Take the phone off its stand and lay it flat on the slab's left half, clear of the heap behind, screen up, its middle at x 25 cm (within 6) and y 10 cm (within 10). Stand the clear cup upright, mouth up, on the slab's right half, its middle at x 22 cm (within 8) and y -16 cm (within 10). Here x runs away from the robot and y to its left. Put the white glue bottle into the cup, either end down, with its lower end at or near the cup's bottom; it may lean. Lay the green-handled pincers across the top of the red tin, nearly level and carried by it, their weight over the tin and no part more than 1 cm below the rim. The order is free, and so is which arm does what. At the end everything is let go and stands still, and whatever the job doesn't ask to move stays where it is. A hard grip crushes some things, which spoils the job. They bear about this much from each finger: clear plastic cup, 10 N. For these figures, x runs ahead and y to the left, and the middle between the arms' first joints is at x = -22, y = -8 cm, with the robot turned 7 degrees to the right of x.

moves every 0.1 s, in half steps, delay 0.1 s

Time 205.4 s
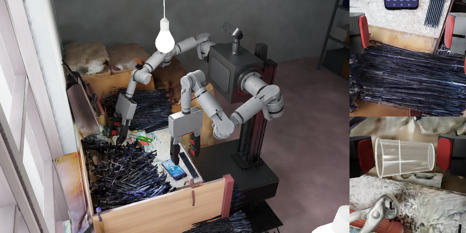C535 R401817645467590471449508586070e485696723 L511782558501600498588500547106e554712530

R500500500500500500508
hold
R501502501500500500506
hold
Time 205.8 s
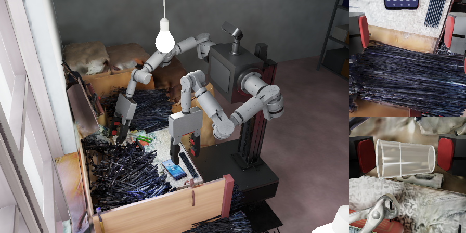C535 R401816645467590471449508586069e485696723 L511782558501600498588500547106e554712530

R500500500500500500505
hold
R500500500500500500505
R500500500500500500507
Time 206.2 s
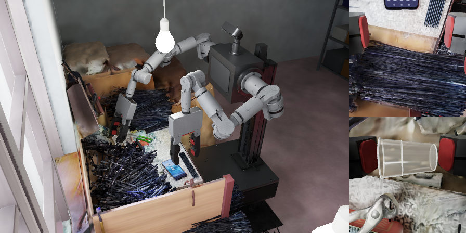C535 R401817645467590471449508586067e485696723 L511782558501600498588500547106e554712530

hold
R500500500500500500512
hold
R500500500500500500510
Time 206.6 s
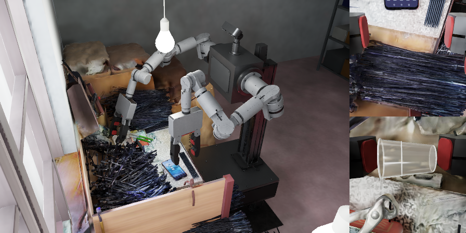C535 R401817645467590471449508586068e485696723 L511782558501600498588500547106e554712530

hold
R500500500500500500509
hold
R500500500500500500507
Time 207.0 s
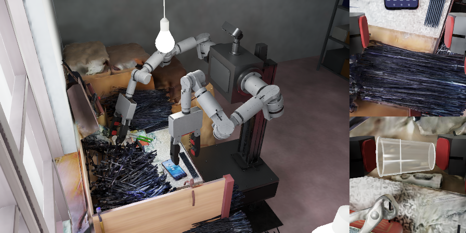C535 R401817645467590471449508586069e485696723 L511782558501600498588500547106e554712530

hold
R500500500500500500506
hold
R500500500500500500505
